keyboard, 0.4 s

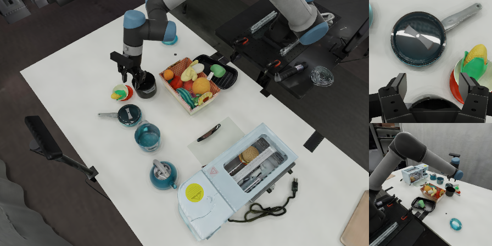R -235 851 630, -20 93 -29, -85 -2 52, 56. Camera 1018, 0 89 45, 100 0 0

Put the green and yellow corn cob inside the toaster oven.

> a17 f10 w11 i2 e3
